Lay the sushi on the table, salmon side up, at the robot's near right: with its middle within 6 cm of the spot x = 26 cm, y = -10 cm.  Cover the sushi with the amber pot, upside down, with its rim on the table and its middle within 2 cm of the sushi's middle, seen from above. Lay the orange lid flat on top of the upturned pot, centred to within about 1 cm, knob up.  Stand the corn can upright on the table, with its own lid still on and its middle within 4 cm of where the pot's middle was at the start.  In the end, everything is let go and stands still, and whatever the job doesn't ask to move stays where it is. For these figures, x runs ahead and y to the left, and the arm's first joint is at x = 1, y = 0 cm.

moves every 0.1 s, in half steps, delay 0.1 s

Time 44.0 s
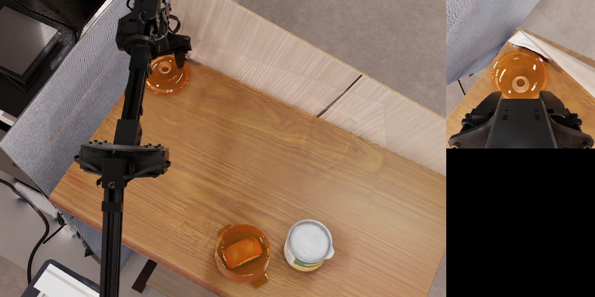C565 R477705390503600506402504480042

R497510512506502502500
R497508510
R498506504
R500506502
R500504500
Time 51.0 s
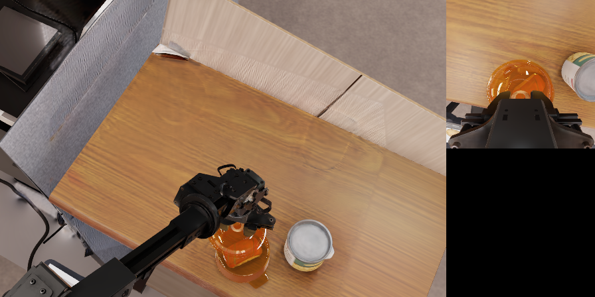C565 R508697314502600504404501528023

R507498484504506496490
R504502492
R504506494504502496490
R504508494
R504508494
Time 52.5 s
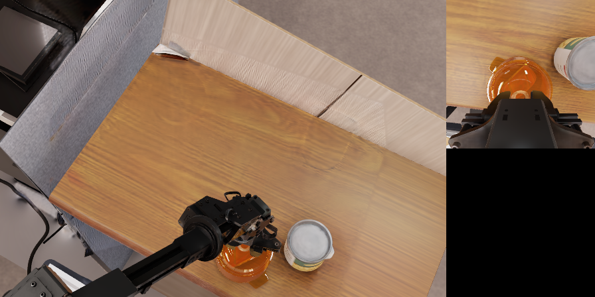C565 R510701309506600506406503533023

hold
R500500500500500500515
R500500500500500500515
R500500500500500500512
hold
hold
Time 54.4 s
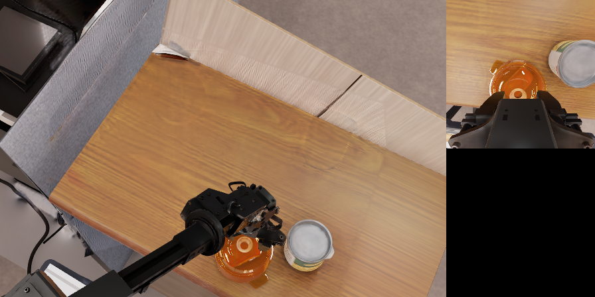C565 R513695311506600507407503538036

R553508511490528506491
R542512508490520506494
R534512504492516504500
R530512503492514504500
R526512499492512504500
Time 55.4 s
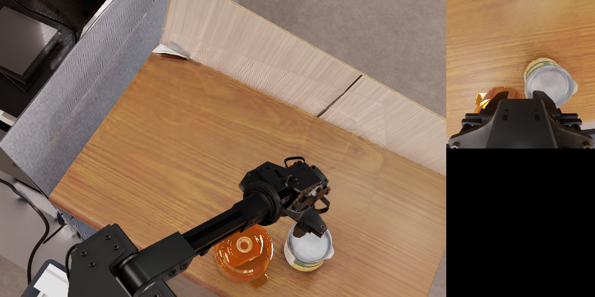C565 R527698316501600501421500561027

R514510495494506502500
R512506495494504502500
R506504492
R504502492
R504502492
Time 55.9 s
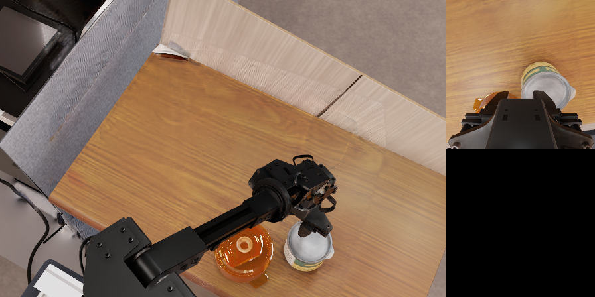C565 R528699317500600500423499563027

R502500494
R502500494
R502500496
hold
hold
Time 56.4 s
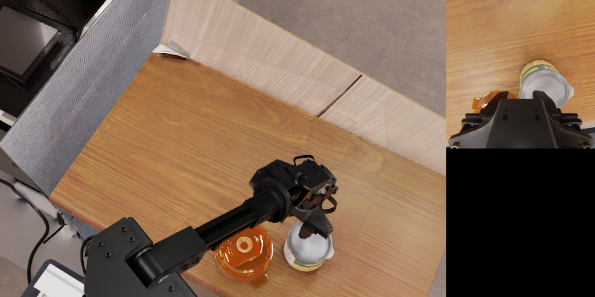C565 R529699316499600499423500563027

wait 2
R498506500
R498512500
R498510500
R498512500502498500500
R500514502
R500518502
R498518502
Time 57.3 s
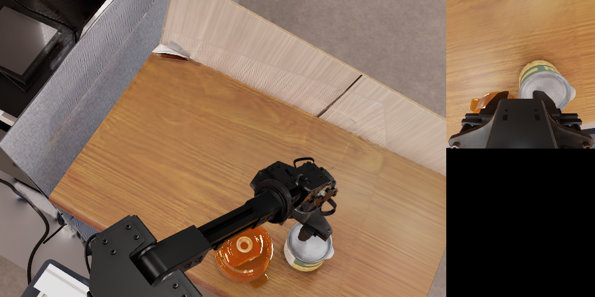C565 R529702316499600498423500564027

R498512502
R498512502
R500514502
R500514502
R498510502
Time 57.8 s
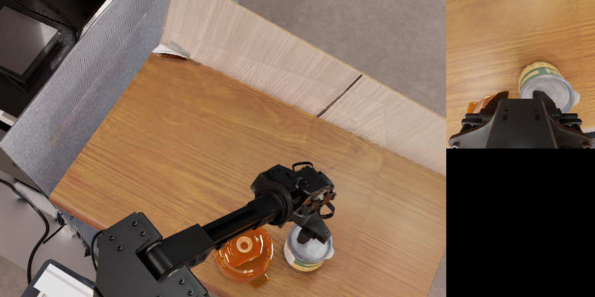C565 R529704316499600498423500564027

R498510502
R498508502
R500500500
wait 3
R500502500500500500474
R500502500500500500474
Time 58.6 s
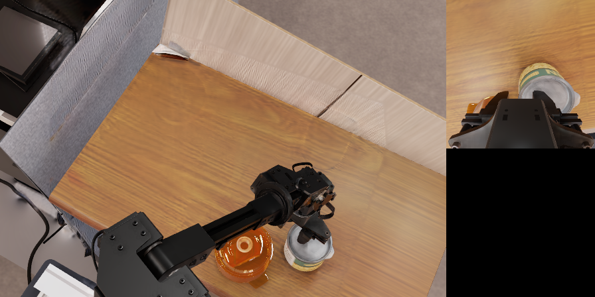C565 R529704316499600498423501564020

R498502502500500500488
R498502502500500500493
R500500502500500500493
R498502502500500500493
R500502500
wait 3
R500490504
R500478506500498498493
R495468516500496498493
R489460529500492498493
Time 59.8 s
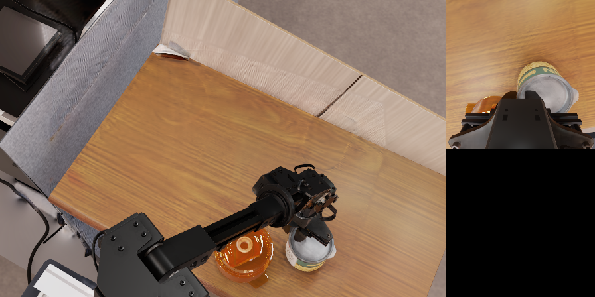C565 R529704316498600498423500564009

R478466547500486500493
R469472560500482500493
R471478554500484500493
R465484552500484500493
R459486552498482500493
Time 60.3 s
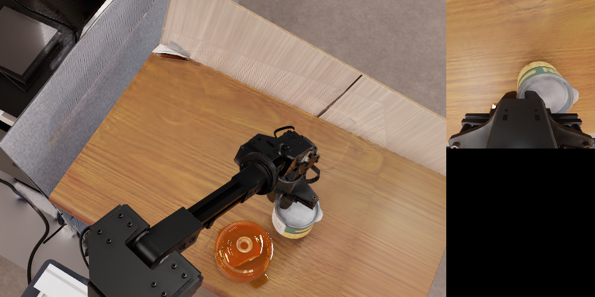C565 R523699327499600499416500555009

R451488557498478500493
R468488538498486498493
R463490528498486498493
R447490531500482500493
R438488537500480500493
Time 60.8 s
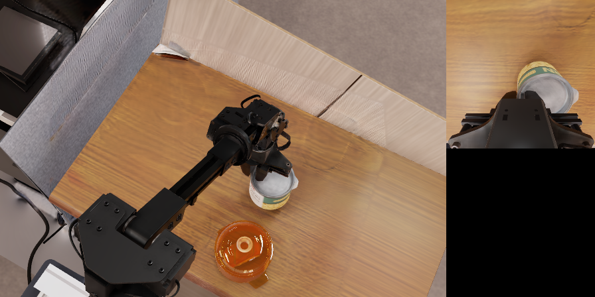C565 R514698337500600498410500543009

R457488526500486500493
R455490516500486498493
R439492517500482498493
R431492519502480498493
R451492512502486500493
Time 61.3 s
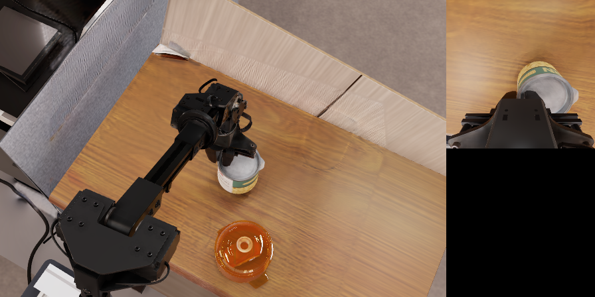C565 R500699343499600496404500529009

R462494506502490498493
R460496506504490498493
R460498504504490498493
R462496506504490498493
R480492505504494498493
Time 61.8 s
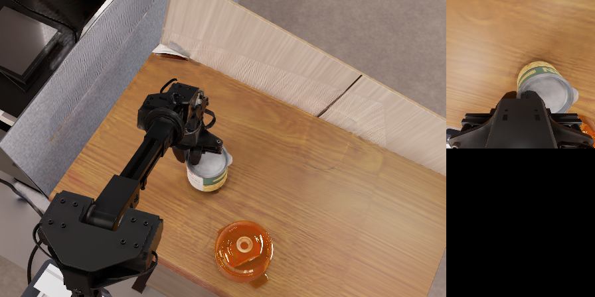C565 R489701345499600496402500520009

R490496502502496498493
R492502502
R490502502
R490504500502496498493
R494504500
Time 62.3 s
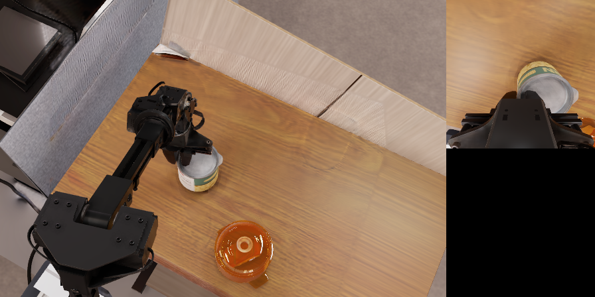C565 R485703345499600497402500518009

R496504502
R498506502
hold
R500496502
hold
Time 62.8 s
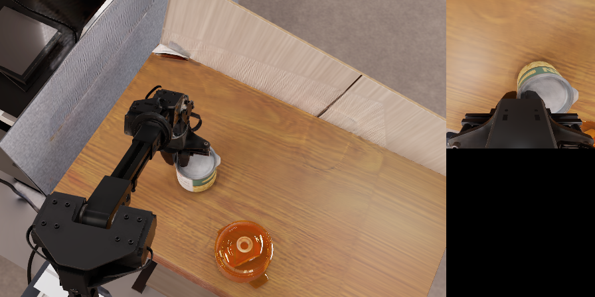C565 R485704345500600498401500517009

hold
hold
hold
hold
R500498502500498500515
R500498502500500500515
R498500500500500500511
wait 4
R502486502
R504474504
R502458502500500500500
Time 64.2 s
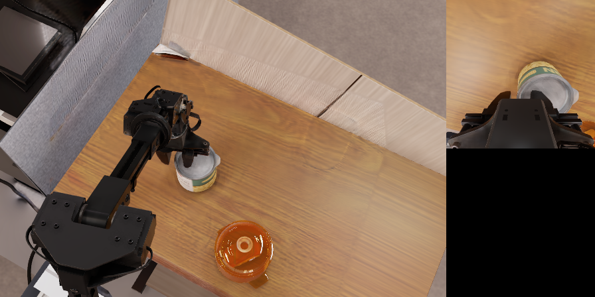C565 R485704345500600498401500517022

R504442502
R504434500502502500529
R504434500504502500529
R504452498502500500516
R504466498
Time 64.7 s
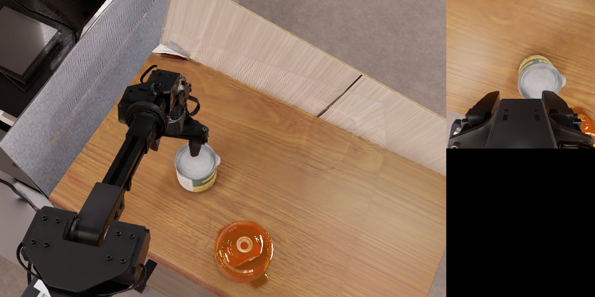C565 R485692345500600498401500517049

R502482498
R502490498
R502494496
R502492498
R502492498
R502494496
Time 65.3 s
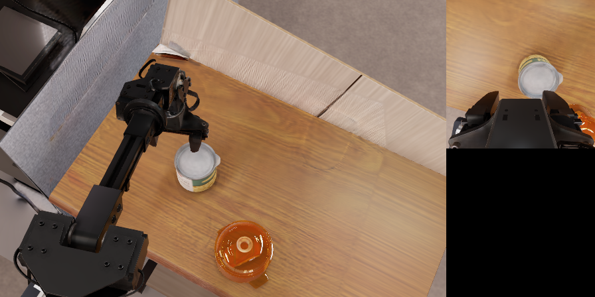C565 R485690345500600498401500517050

R500494498
hold
hold
hold
hold
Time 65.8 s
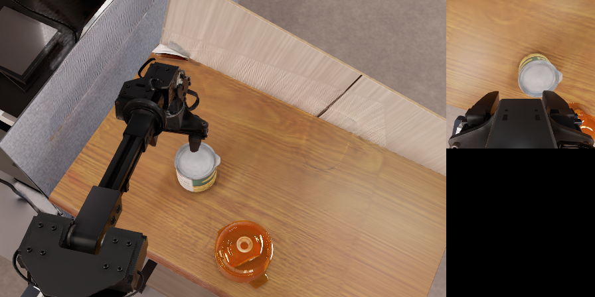C565 R485689345500600498401500517050

hold
hold
hold
hold
hold
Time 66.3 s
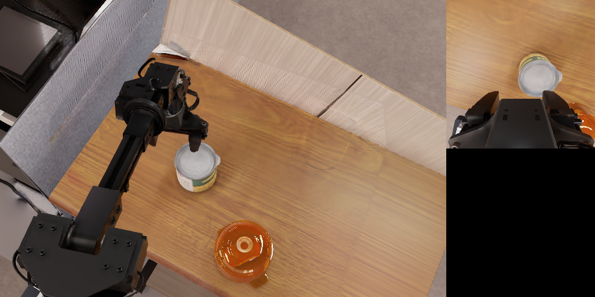C565 R485689345500600498401500517050

hold
hold
hold
hold
hold
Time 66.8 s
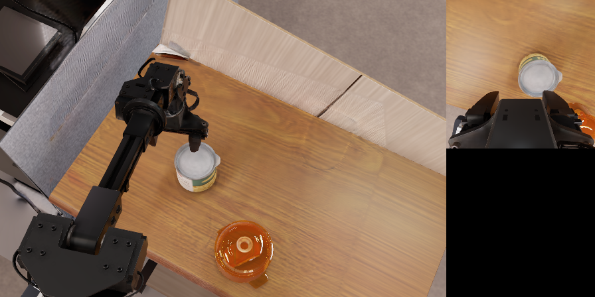C565 R485689345500600498401500517050

done
